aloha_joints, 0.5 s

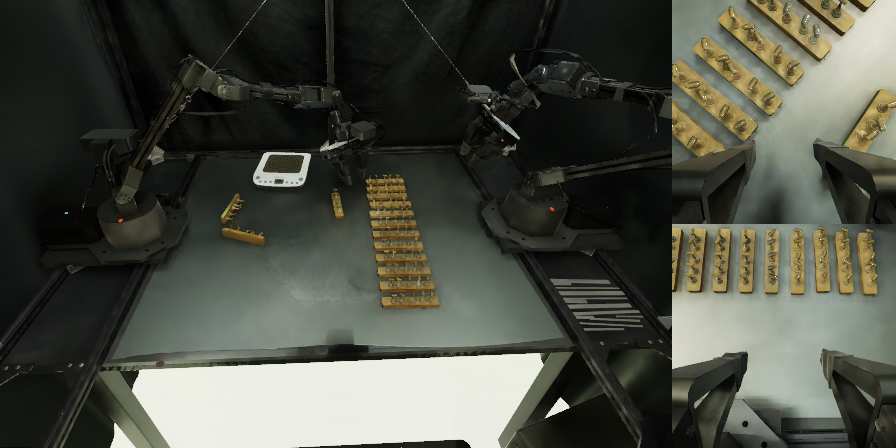R joints -73 -52 60 33 73 -79, 95 -322 161, 1 57 -82, 100 -1 1, 54. L joints 29 43 -27 -30 73 90, 189 -60 50, -39 -31 -87, -65 76 2, 44. Camera -696 24 588, 79 -3 -62, -4 -100 -1
[0.501, 0.754, -0.479, -0.531, 1.271, 1.571, 0.81, -1.266, -0.916, 1.052, 0.582, 1.268, -1.375, 1.00]

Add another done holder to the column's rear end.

[0.513, 0.745, -0.477, -0.543, 1.472, 1.910, 0.83, -1.266, -0.916, 1.052, 0.582, 1.268, -1.375, 1.00]
